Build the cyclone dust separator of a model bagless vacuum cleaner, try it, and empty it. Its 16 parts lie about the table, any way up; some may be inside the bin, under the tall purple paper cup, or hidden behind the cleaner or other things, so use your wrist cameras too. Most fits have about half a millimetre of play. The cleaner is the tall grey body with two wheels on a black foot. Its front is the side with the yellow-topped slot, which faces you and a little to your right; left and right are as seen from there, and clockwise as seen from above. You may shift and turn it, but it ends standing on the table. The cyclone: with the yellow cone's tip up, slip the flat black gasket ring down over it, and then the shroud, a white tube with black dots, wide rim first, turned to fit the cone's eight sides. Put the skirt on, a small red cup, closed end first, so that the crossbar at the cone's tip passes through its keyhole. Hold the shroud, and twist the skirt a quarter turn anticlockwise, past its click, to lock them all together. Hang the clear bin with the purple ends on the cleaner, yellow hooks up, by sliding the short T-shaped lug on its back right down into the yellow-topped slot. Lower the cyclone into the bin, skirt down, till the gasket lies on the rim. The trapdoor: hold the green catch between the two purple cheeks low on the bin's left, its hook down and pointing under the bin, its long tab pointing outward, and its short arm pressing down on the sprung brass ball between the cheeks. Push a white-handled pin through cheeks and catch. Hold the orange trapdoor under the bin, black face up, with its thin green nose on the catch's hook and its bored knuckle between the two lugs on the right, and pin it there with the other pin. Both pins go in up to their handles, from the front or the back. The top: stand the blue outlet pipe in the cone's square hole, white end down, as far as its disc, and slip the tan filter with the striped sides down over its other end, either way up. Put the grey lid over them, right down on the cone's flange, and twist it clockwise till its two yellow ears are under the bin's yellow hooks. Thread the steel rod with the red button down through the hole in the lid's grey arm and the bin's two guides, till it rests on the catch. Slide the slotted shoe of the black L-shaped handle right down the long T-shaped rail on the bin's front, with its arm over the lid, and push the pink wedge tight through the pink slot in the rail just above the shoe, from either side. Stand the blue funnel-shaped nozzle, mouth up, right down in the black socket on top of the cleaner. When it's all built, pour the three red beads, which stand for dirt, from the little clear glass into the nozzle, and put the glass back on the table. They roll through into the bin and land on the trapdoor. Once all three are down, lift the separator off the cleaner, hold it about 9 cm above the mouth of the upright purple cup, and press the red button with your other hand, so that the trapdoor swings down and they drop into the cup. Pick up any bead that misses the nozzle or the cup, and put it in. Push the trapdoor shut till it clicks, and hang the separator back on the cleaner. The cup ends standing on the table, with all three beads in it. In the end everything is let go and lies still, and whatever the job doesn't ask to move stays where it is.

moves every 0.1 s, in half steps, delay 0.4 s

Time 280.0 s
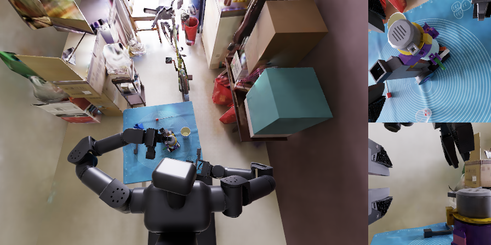C569 R472766285403507524507600496020e610724255 L461763323513596524401510512077e376696276

L474508514497464492494
L474510516497462492492
L476512518497462492494e498520486
L476514518497462492493e500522488
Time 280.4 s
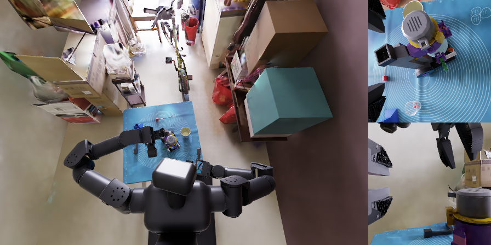C569 R472766285403507524507600496020e610724255 L456763327511596526402515484077e373696271

L477516520497462492495
L477518522499462492500
L477518524499462492500
L479522523499464492500
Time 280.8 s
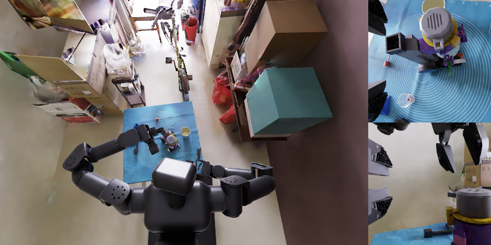C569 R472766285403507524507600496020e610724255 L450764331509596527412520458069e372698268

L481522525499464492500
L481524525499462492493
L484524527501462490493
L484526527501464490491
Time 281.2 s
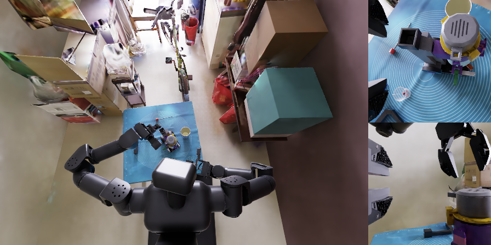C569 R472766285403507524507600496020e610724255 L445768336507596528429525434065e373701267

L484528527499464490494
L484528527499462490493e522538509
L484528527499462490495e524540509
L486532526499464490494
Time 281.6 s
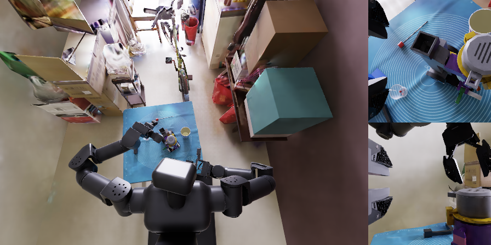C569 R472766285403507524507600496020e610724255 L441772342505595530451529418060e375705268

L484532529501464490495
L486532526501462490494
L486532526501462490495
L488532528501462490500
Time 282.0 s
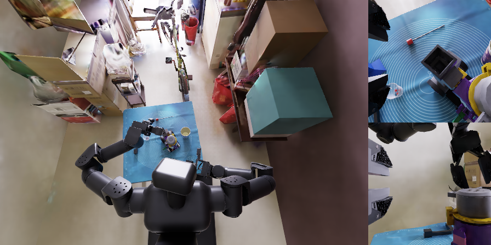C569 R472766285403507524507600496020e610724255 L437777348503595531478531408053e378711269

L488532526501462490500
L490532526501464490500
L490534526500464488500
L490534526500462488500
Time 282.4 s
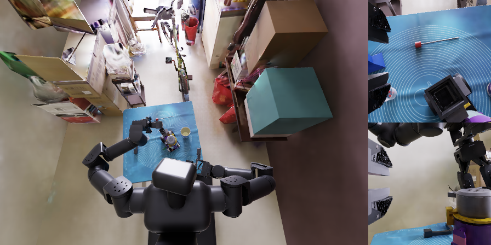C569 R472766285403507524507600496020e610724255 L433783354501594533506533406047e384717272

L492534526501462490500
L496534525501462490500
L496536525502462488500e559546501
L497536523502462488500e563548499
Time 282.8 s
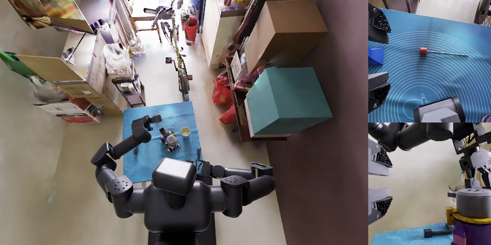C569 R472766285403507524507600496020e610724255 L430789360499594534534533412047e391724274

L497538521502462488500
L499536520502462488500
L499536520502462486500
L503536520502462486500
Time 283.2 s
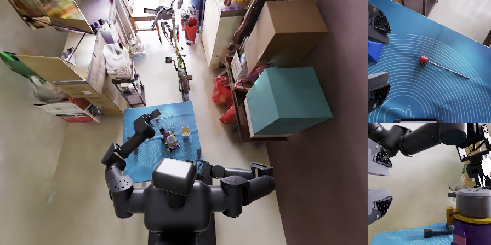C569 R472766285403507524507600496020e610724255 L428795366497593536559531425047e402732276

L505536518502462488500
L510538515502462488500
L510538515502462486500
L512536514504464485500
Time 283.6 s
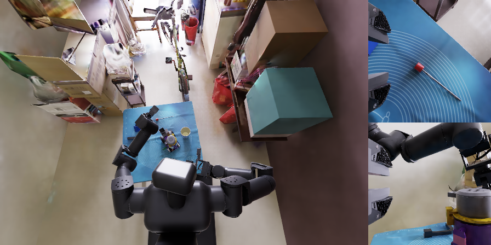C569 R472766285403507524507600496020e610724255 L427802371495593537579526445047e415738277

L514534514504464485500
L520536511504462485500
L522536511504462483500
L520528511504466485500
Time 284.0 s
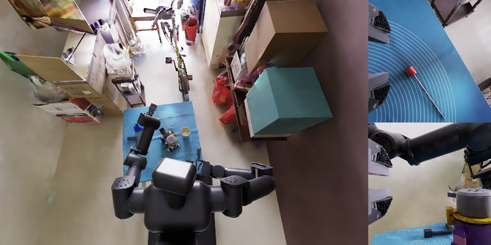C569 R472766285403507524507600496020e610724255 L428808376492592538593521469047e430741279

L518522510504472487500
L515520508504478489500
L509512503501488494500
L510512499501490496500
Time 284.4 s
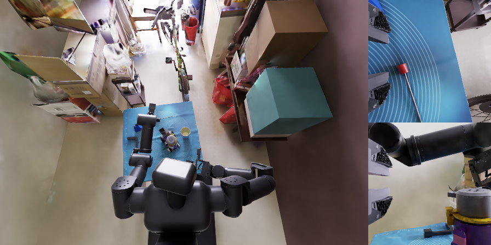C569 R472766285403507524507600496020e610724255 L431815378490592539599512496047e437740281

L510510502501490496500
L510514501501490496500
L508510501501490496500
L510510501501490496500
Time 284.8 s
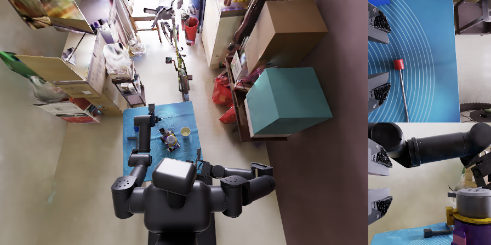C569 R472766285403507524507600496020e610724255 L433818380490591539599507510047e436739281

L510512499501490496500
L510512499501492496500
L506510499
L504506497
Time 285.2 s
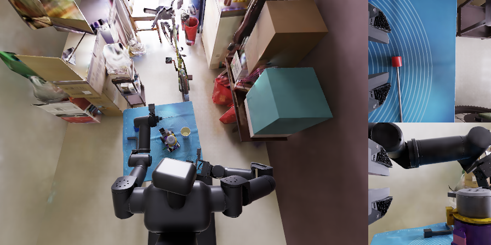C569 R472766285403507524507600496020e610724255 L435820380489591540598504518047e436740281

L504502497
hold
L504502497
L504502497
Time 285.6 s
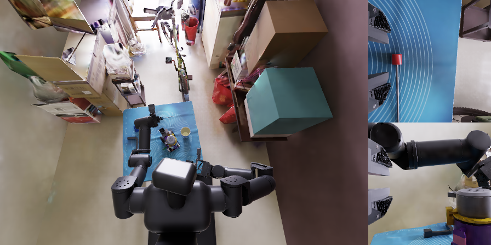C569 R472766285403507524507600496020e610724255 L436821380489591540598502522047e436740280

L504502499
L504502499
L502502498
L502502500
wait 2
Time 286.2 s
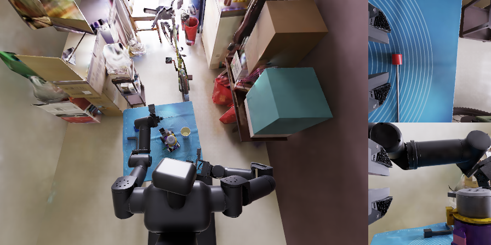C569 R472766285403507524507600496020e610724255 L436821380489591540597502522047e436740281

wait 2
L501514506498498500500
L500528512
L501520510
L499516510498500502500
L500518512e483478523
L501516510e483478523
L491512505
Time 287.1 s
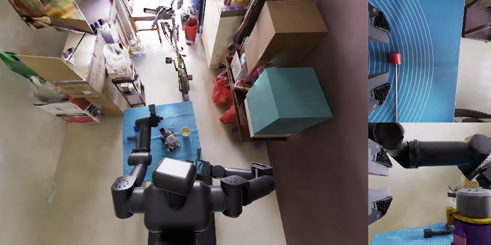C569 R472766285403507524507600496020e610724255 L436825382489591539597502523047e436738283

L497510505
L499508506500498502500
L499508504
L503504504e492486511
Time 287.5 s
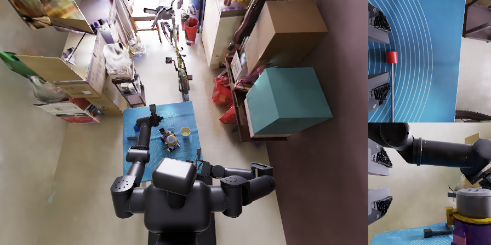C569 R472766285403507524507600496020e610724255 L436828383488592539597502523047e434734287

L501506504e490484514
L490508503
L497508505
L499504504
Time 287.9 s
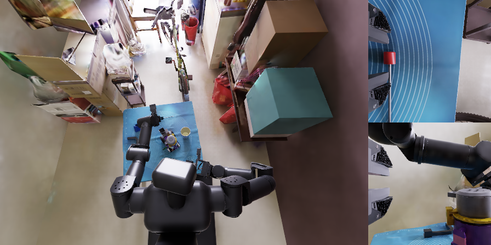C569 R472766285403507524507600496020e610724255 L436830384488591539597502524047e434732289

hold
hold
L502500500500502500460
L502500500500502500460
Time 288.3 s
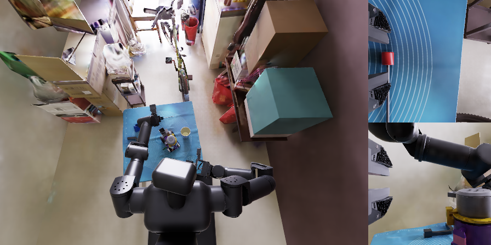C569 R472766285403507524507600496020e610724255 L435832385487591538597503524047e433730291

L500500500500500500462
L500500498498500500480
L500500498498500500479
L500500498500500500479
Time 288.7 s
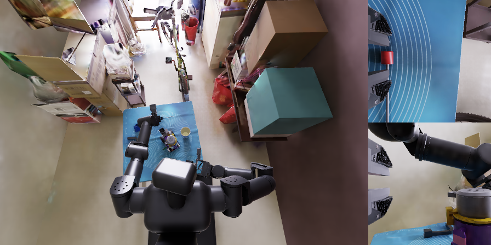C569 R472766285403507524507600496020e610724255 L435832385488591539597503524030e434729291

hold
L498502498
L498502498
hold
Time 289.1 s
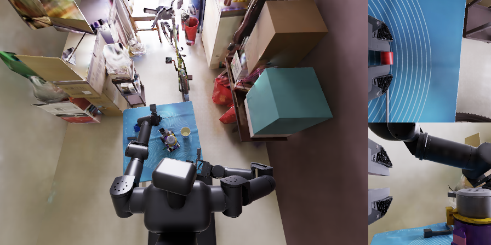C569 R472766285403507524507600496020e610724255 L435831385488591538597503524021e434729292

hold
hold
R508492501515498494500 L500486498
R519484503531498489500 L500472498
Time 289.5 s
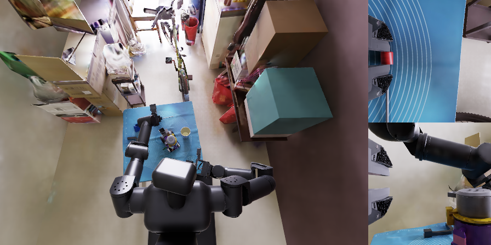C569 R472766285403507524507600496020e610723254 L435832385488591538597503524021e433729291

R523476507535500489500 L498464500
R523478505535498489500 L498466500
R521476505535498489500 L499460508507508503490
R521476507535500489500 L500456516515514506490
R519476505535502491500 L503454518522520509490e450528461
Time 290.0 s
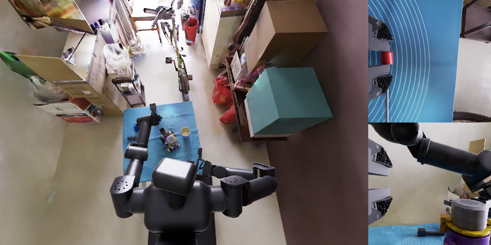C569 R474764285403509524512599511020e612721254 L435828385488591538597503524021e432732289

R519478507535502491500 L506454515524526509490e439524458
R519480505535502491500 L504452512526530512490
R521478505535502491500 L509450509526528512490
R521478505533502491500 L514452500526528510490
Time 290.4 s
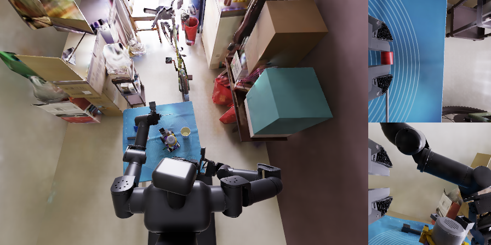C569 R479760287404510526520591537020e616715252 L436818388488588546598504518021e428736285

R519478507535504493500 L516450498526528510490
R517478508535504493500 L517450491526528512490
R519482507535504493500 L521448489526528510490
R520480509536504495500 L524450482526528510490
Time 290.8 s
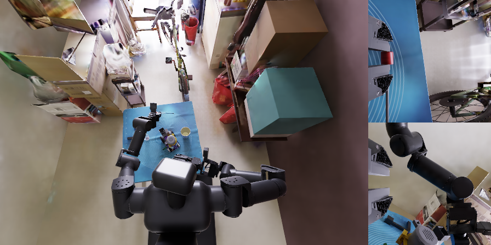C569 R483755288405510530526576560020e618711250 L437807391493577564600509499021e416740276

R518482511536504495500 L521450481526526510490
R518484511536504495500 L527452476526528510490
R520482511536504495500 L528450472526528510490
R520484511536504497506 L530452467526528510490
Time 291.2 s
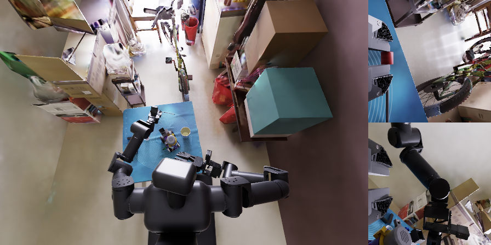C569 R487750289406505534531555578020e620708248 L441796391502562578597518483021e406741267

R518482513536504497506 L531452465526528510490
R516484514536504497500 L531452463526526510490
R516482514538504498500 L533452461526526510490e468486462
R516484514538504498500 L534454459526528510490e470486464
